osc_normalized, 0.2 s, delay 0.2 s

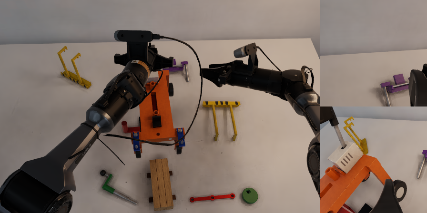R 535 -127 179, 49 81 -32, 64 -58 -50, 50. L 553 37 249, 89 -20 -42, -18 -98 8, 11. Camera 15 26 813, 54 -2 -84, -3 -100 0

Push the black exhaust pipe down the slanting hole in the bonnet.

[0.000, 0.000, 0.000, 0.000, 0.000, 0.000, -0.02, 0.002, 0.002, -0.001, 0.000, 0.000, 0.000, 1.00]
